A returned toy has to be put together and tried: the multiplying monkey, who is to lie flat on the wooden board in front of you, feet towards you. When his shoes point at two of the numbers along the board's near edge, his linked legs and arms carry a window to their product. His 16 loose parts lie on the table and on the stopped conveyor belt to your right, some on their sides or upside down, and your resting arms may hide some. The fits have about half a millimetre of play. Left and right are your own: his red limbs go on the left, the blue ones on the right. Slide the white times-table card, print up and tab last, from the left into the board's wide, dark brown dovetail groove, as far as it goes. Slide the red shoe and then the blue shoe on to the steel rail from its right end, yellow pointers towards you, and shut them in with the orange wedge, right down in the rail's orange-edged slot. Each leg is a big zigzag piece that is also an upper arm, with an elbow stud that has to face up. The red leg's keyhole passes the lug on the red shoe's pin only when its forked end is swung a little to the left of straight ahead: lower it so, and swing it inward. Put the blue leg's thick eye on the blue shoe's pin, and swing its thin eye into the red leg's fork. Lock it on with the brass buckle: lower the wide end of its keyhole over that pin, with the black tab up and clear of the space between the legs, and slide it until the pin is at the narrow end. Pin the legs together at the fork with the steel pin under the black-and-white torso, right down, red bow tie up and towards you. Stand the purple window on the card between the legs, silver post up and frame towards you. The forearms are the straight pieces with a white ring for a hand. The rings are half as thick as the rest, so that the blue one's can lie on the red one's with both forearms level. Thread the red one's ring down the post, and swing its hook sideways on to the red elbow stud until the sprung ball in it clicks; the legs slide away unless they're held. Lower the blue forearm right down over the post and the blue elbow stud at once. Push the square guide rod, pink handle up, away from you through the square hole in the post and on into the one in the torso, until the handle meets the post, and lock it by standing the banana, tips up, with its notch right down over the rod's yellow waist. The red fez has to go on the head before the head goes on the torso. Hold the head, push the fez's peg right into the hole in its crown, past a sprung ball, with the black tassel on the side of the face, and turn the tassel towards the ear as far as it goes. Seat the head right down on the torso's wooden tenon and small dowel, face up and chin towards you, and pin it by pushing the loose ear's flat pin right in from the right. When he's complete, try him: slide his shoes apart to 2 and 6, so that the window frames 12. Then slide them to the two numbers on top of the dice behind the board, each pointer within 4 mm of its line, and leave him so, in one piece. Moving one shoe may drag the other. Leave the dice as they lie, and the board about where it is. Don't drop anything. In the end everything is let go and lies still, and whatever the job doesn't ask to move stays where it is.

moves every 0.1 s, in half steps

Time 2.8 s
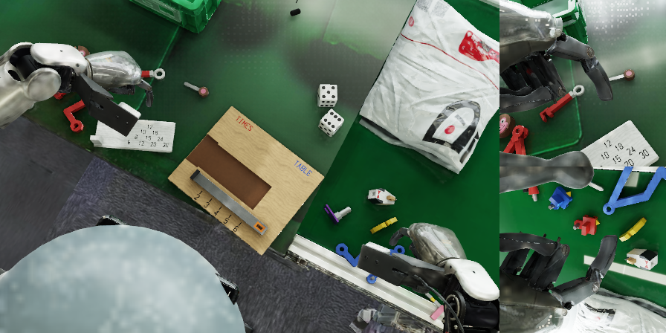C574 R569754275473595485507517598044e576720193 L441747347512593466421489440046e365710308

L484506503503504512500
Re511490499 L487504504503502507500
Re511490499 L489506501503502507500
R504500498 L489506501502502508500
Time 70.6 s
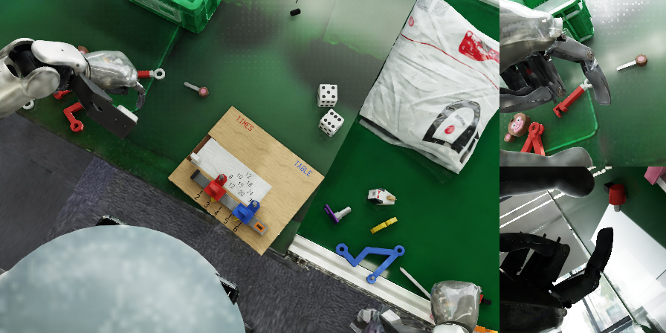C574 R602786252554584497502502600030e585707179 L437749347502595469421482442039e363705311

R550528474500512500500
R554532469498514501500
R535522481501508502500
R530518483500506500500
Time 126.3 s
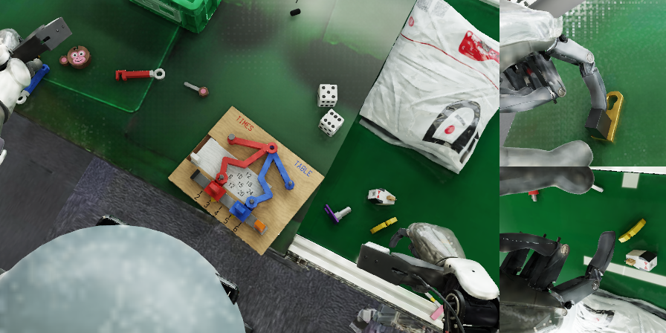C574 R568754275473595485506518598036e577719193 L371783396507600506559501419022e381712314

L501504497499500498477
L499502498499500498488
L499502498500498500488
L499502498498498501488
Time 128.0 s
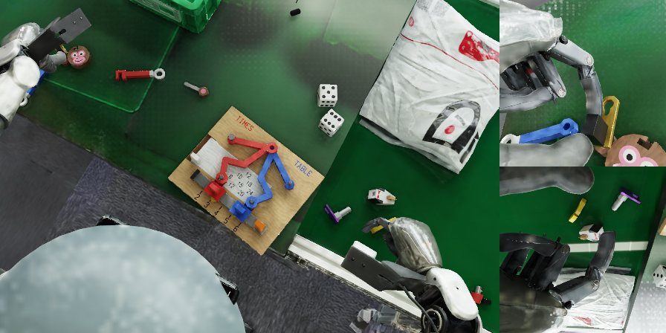C574 R553747280449585513511492599036e566727188 L390774395525597507554493416016e375717306

R475494503508500512500 L544492499503504488490e520516490
R470490508514502515500 L562492499505504482490
R462488509518504518500 L574490497506506480490
R475496503510502511500 L545490501503504488490
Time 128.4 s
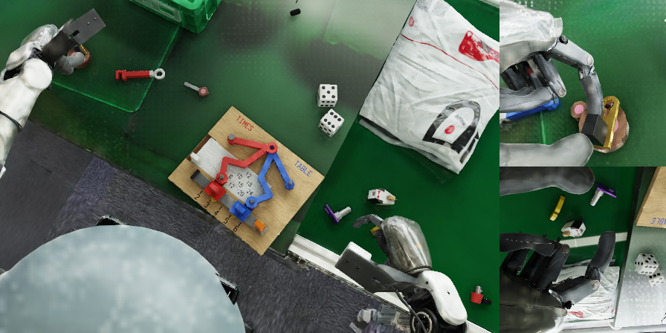C574 R548744282442579521514483598036e562730187 L401773393535593508550488414016e379720305

R473494504508500512500 L543490497503502488490
R469490509514502515500 L560486495503504483490
R462488509516504519500 L573488491503506479490
R475496503508502512500 L543490497503502488490
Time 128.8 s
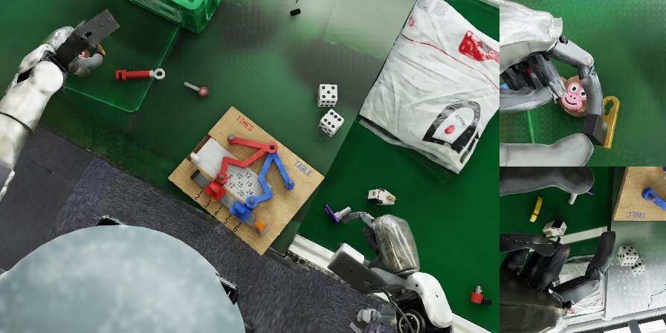C574 R543742283435571529517476596036e557732187 L413772392545589507545484412016e382722303

R476494505510502511500 L543490493501502488490e525514488
R470488508514504515500 L557486488500504482490e531516485
R462490509515502517500 L574486482500506478490
R476496505510502511500 L542490491501502488490
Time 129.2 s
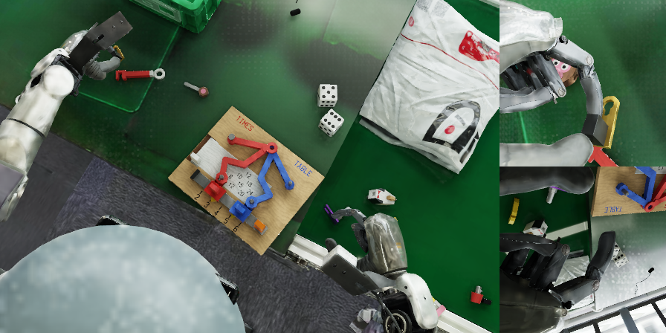C574 R537740285430561537521469593036e552734187 L424770389555584505541479411016e387725301

R476496505508502512500 L541490489500502487490
R469490509513502514500 L554486483498504483490
R462488509515502517500 L567484477497506479490
R476496505508502512500 L540488487498502487490
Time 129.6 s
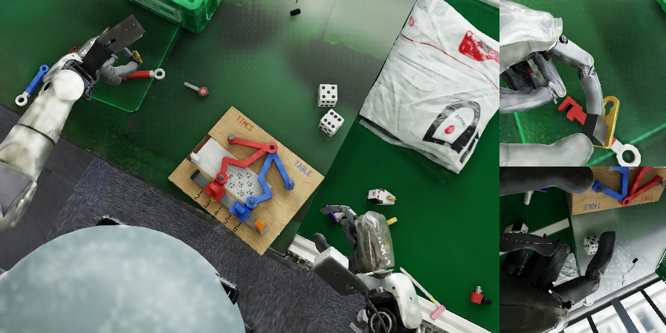C574 R532737287426551543526462589036e546736187 L434769385564577501535473410016e390727299

R476496505508502512500 L538488486498502487490
R469490509514502515500 L552486479498504483490
R461490510516502519500 L564484471497506479490e538514477
R476496505510502511500 L539488484498504487490e532512483
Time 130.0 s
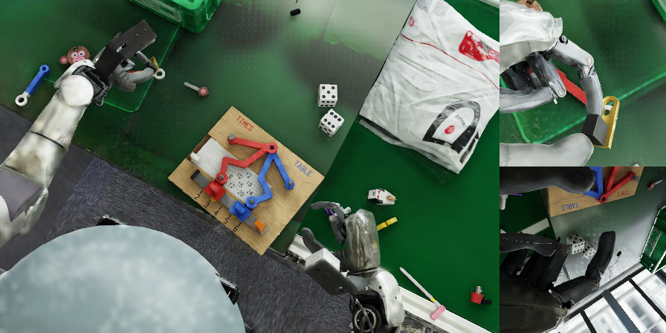C574 R527735289422540549531457585036e540738188 L444767380571570497529467410016e395729295

R476494505510502511500 L540486481498502487490
R469490509513504514500 L550482474497502484490
R461490510515502517500 L563482465492506479490
R476496505508500512500e489502505 L535488481496504487490
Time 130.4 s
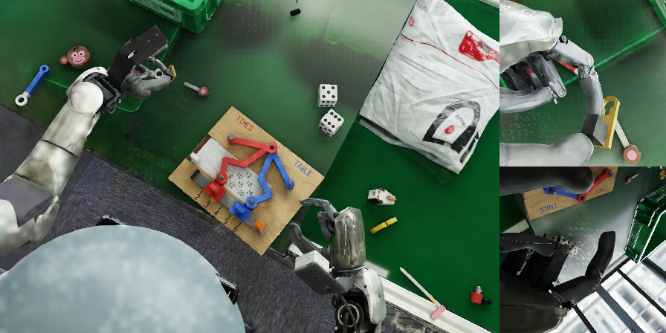C574 R521733290420528553537452580036e535739190 L454765374578561492522461411016e400731292

R490500503e508500498 L533486482497502488490
L546482471495502485490
L559480461492504479490
L533486477494504487490
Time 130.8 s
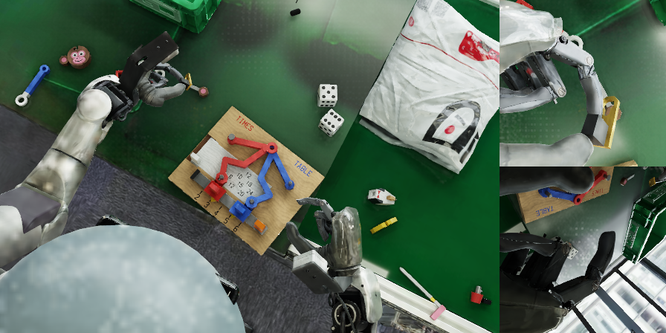C574 R520733291420527553537452580036e536738190 L463762368584552487515454412016e404732288

L531486476495504489490e528504480
L542478467493504486490e533506473
Re516498497 L554476456490504480490
Re518498496 L530484474494502487490
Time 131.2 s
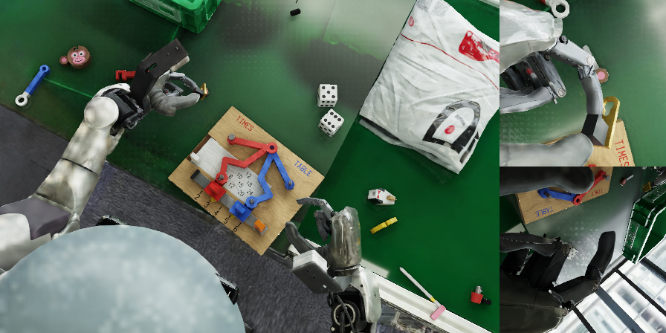C574 R520733291420527553537452580037e537738190 L471759361588543481507449415016e409733284

L527484474492502488490
L537478462490504485490
L548476452489506483490
L527486474493502490490
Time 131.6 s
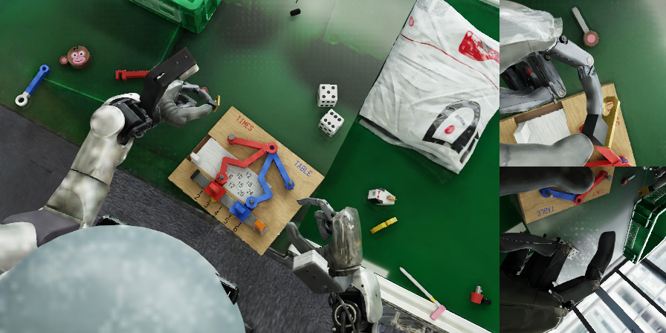C574 R521733291420527553537452580037e538738189 L478756353591534475499443418016e415733279

L508492494496498495490
L501490506
L501492506
L500494504
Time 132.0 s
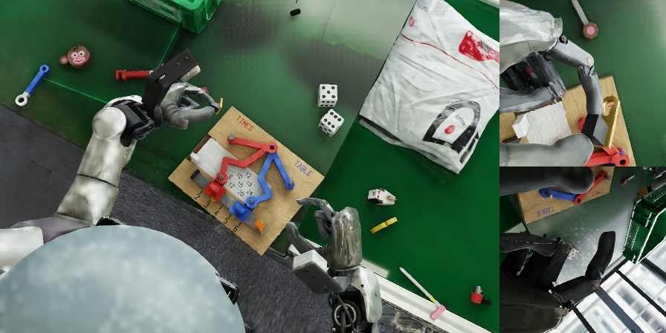C574 R520733291420527553537452580037e538738189 L479755352591532475498441419016e420732276

L498494505
L498496505
Le493502503
Le492502502
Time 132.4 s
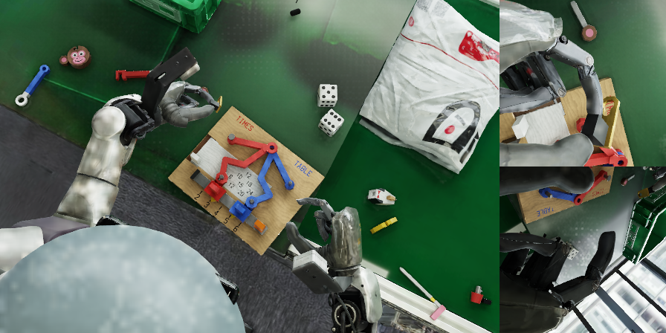C574 R521733291420527553537452580037e538738189 L479755353592532476498442419016e420732276

hold
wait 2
L501496502502500499490e496500502
L508480507507500497490e493500508
L519462515512502492490e486500518
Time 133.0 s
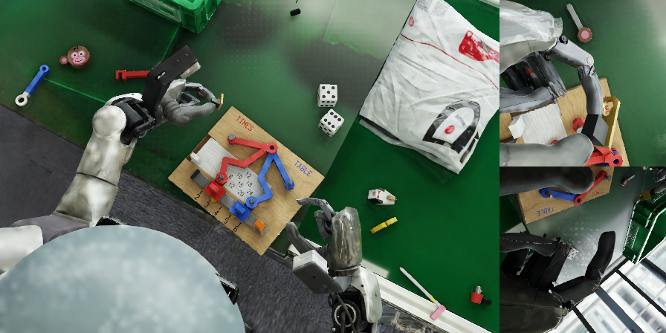C574 R521733291420527553537452580037e538738189 L480752354592531477497444417016e419732278

L526444521514504489490e481498529
L530434521516506488490e476498538
L534428515518506487490e469496542
L537428509517508485490e465494546
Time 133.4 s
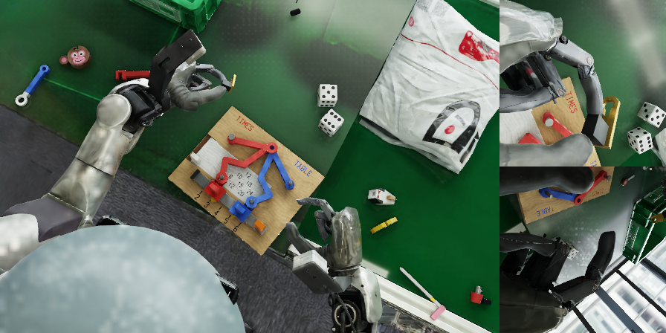C574 R521733291420527553537452580037e538738189 L487738357594523476489454412016e414731285

L535436499515510486490e460490550
L531450491511510490490e456486552
L526468485505510493490e453482554
L518486482501508497490e452478552
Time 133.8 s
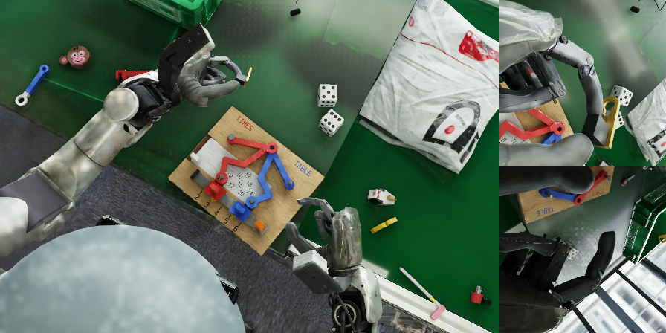C574 R521733291420527553537452580037e538738189 L494729355594516471480459411016e405728296

L506508484497506504490e451476550
L495526485495504507490e449474547
L482544491492500511490e450472544
L471556494489496514490e452470539
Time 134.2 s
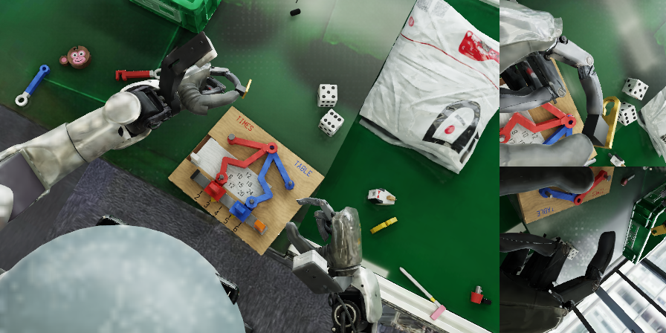C574 R521733291420527553537452580037e538738189 L492736352593518469481452414016e395723305

L460562499489492519490e454470533
L454562502490492520490e458472529
L453556505491492518490e464476522
L454548507494492514490e470480517
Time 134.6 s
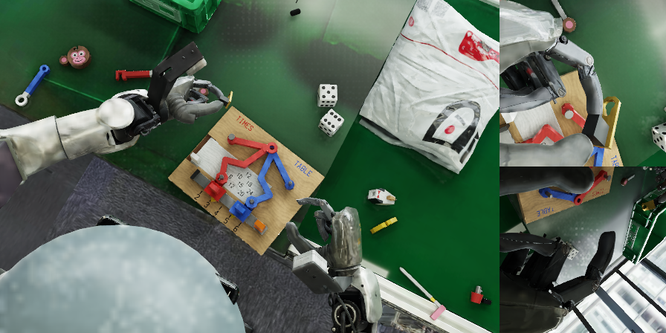C574 R521733291420527553537452580037e538738189 L483748352592528473493443418016e387718310

L463536507494492512490e477484513
L478522504497496508490e488490508
L494506501e495496503
hold
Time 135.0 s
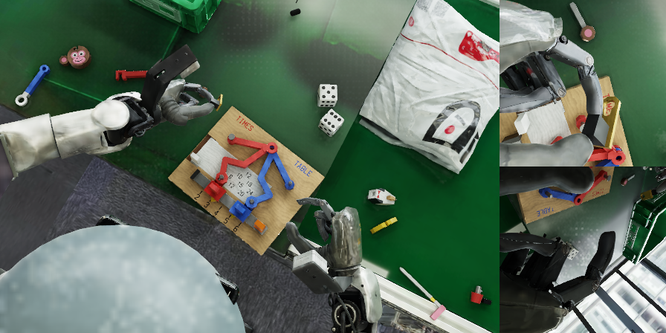C574 R521733291420527553537452580037e538738189 L479752353592532475498442419016e385716311

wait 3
L514492473492502493490
L527486449485506487490
R500500500500502500500 L532484438482508486490
L532484438481508485490
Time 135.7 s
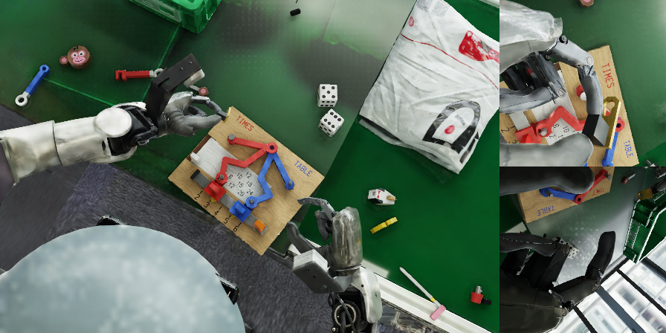C574 R521733291420527554538452580037e538738189 L484749344593521469490434425016e385718309

L534484437481508485490
L534484437483510484490
Re513498498 L534484437483510484490
Re514498498 L534484437481508485490
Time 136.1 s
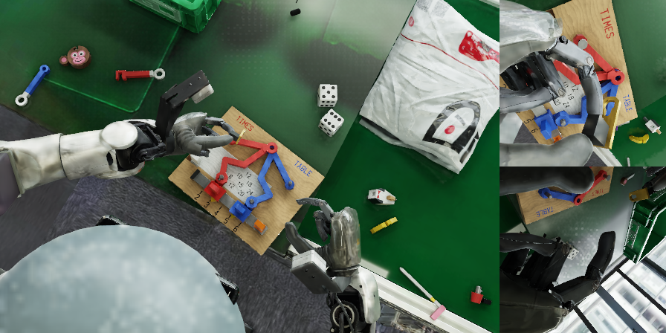C574 R520733291420527554538453580037e538738189 L491746331592507462478427435016e387722306

L534482437481508485490
L534482437481508485490
L534482437481508483490
L534482437481508485490
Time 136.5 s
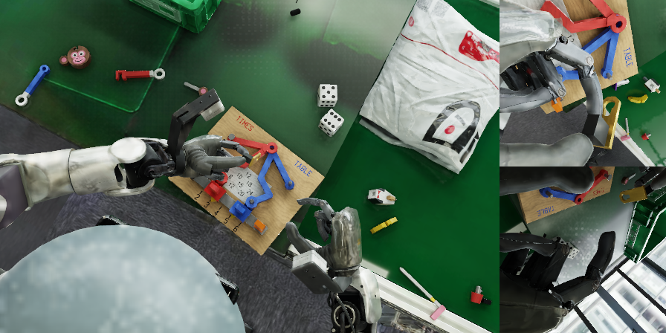C574 R520733291420527554538452580037e539738189 L498743319590491457466423446016e391725301

L534482437481508485490
L534482437481508485490
Re515498499 L531484440484508485490e522512481
Re515498499 L519490462489506490490
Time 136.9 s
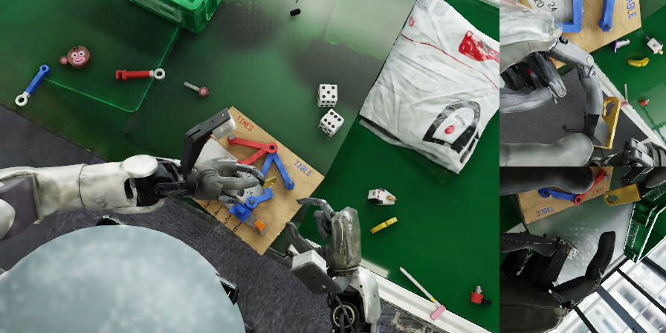C574 R520733291420527554538452579037e540738189 L504739308586477454456421458016e395728297

L517492470492506493490
L515492471492504493490
L516492468490504494490
L514494473492502493490
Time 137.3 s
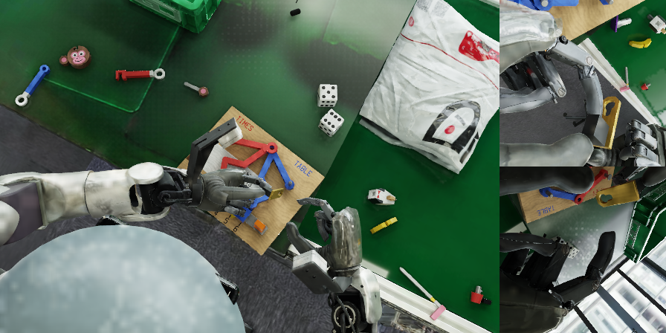C574 R521733291420527554538452579037e541738189 L506738303583471453452421463016e397729295

L512496479495502494490
L507498483494502496490
L506498486
L506498488496502497490
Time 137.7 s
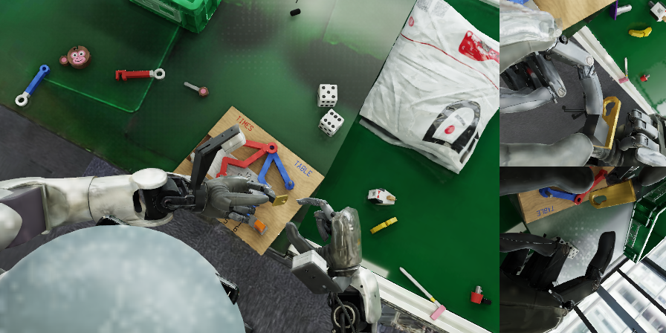C574 R520733291420527554538452579037e541738189 L508737299582467453449421466016e399730293

Re513498500 L506496488
Re515496499 L506498488496502497490e507508481
L506498486e507508479
L505500491
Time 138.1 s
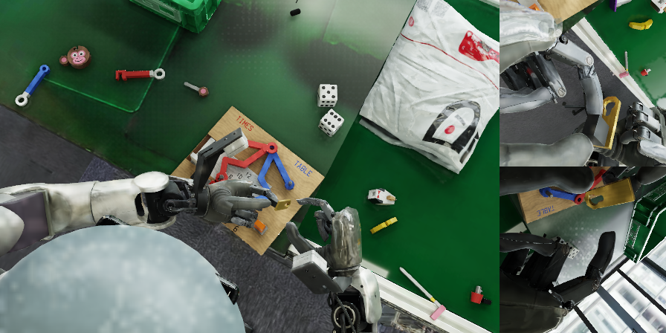C574 R521733291420527554538452579037e543737189 L509736298581465453447422468016e400731291

hold
hold
hold
hold
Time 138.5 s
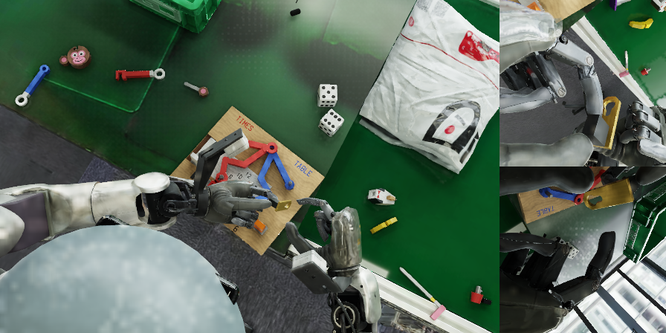C574 R520733291420527554538452579037e543737189 L509736297581465453447422468016e400731290

hold
hold
R490502507501502497492
R480504514500504496492
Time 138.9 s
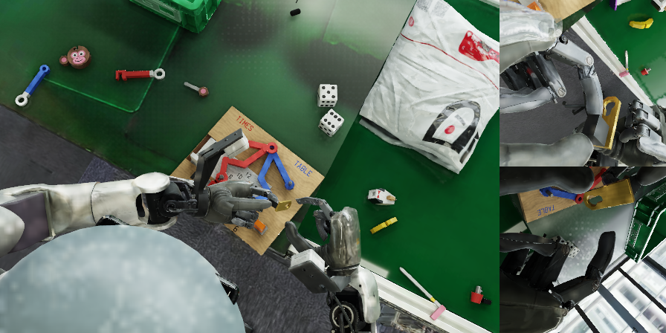C574 R520733291421528555538452579036e543737189 L509736297581465453447421468016e400731290

R476502514
R483500511502502499500
R486500509
R486500509
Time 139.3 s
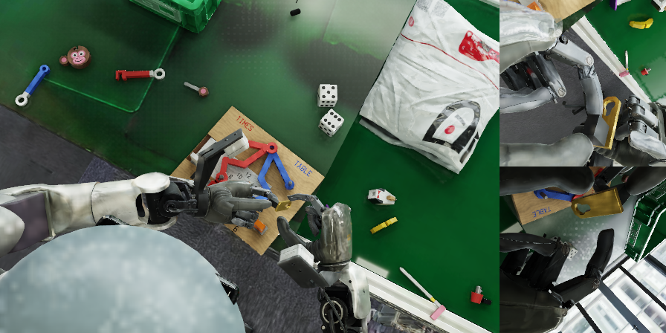C574 R516734293422529556538451578034e540738191 L509736297581465453447421468016e400731290

R486500509500502500500
R490500507
R490500507
R490502507
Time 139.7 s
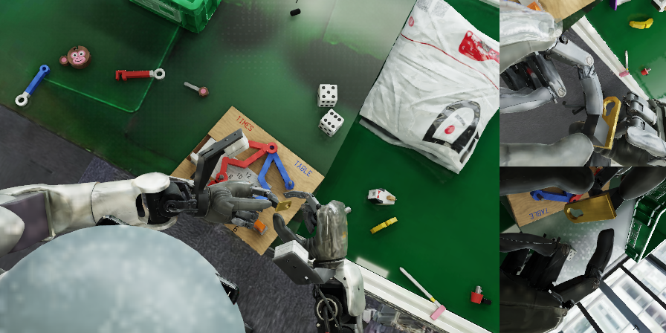C574 R515734295423529557539451578034e539738192 L509736297581465453447421468016e400731290

R492500506500500500469
R496500502500500500469
R498498501502500499487
R498498501502500499487
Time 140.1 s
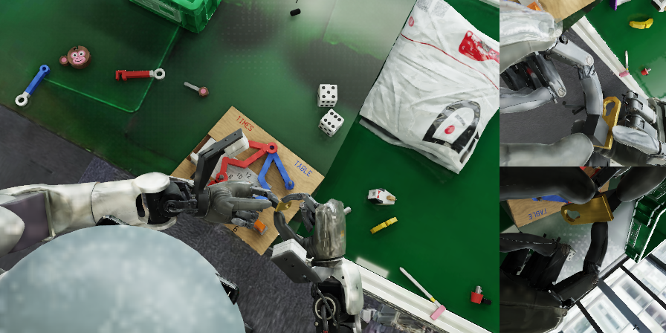C574 R514734295423529557539451578017e538738193 L509736297581465453447421468016e400731290

R498500501500500500487
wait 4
L500500500499500498518
L500500500499500498518
L500500500498500501511
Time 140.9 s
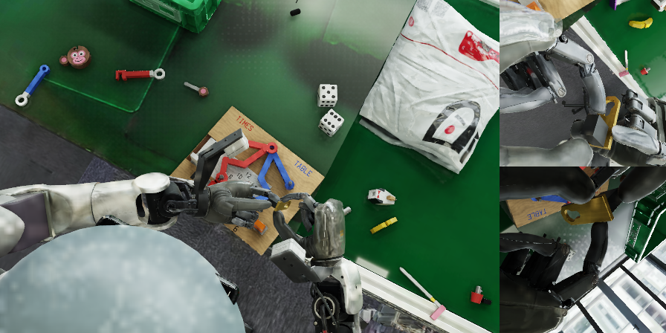C574 R514734295423529557539451578017e538738193 L509736297581464453447421468025e400731290

hold
hold
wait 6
R504502503491498513490 L484506508
R505506506484496526490 L468514517
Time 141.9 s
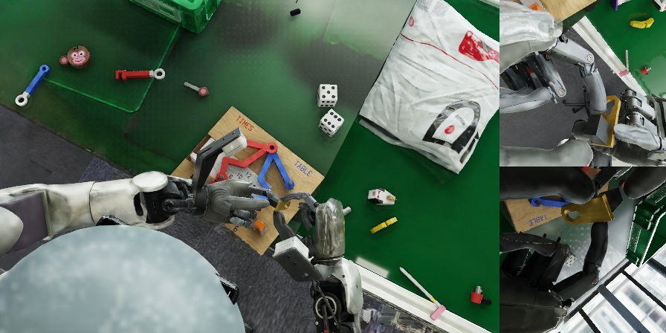C574 R514735296420526554541458581017e538738193 L507737298581464453447421469025e398731291

R506506508481496529490 L460516528506498499500
R505506511479494530490 L461510530513498498500
R505506511482494531490 L478490528524496499510
R504504509482494531490 L494474525535492499510
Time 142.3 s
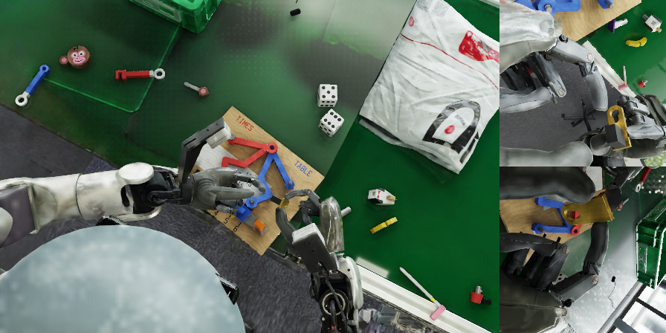C574 R515736297414516548544477587017e537738194 L502738303581468451447425461029e393730293

R503504507479494530490 L504462522538492495506
R503504507481494529490 L503464521536494496500
R501504506481492529490 L502466519539494497500
R498502505481490529490 L504470518539494497500
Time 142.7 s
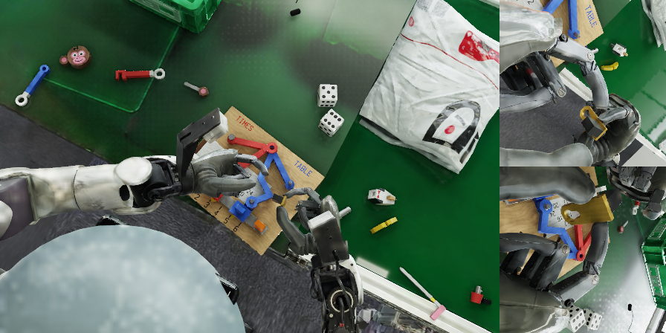C574 R516738298409501540540504591017e536738196 L503729308583481448448443437032e393728297

R500500504481490529490 L505474515538496495500
R499500503482490531490 L504474513539496494500
R499498503483488530490 L503480512538498495500
R498498501483488530490 L504482509537498493500
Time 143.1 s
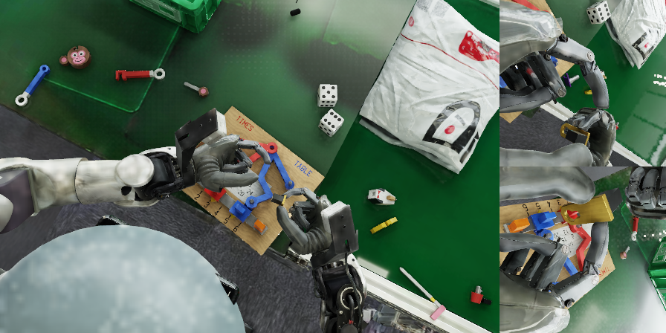C574 R515738298407485533529525592017e535738197 L504724310584493446447465422032e394726301

R500494500483488530490 L503484507537498493500e505498502
R498494501483486530490 L502486504538500495500e504500500
R500490500485486529490 L503486501537500493500
R502488499487486528490 L504486500537502493500
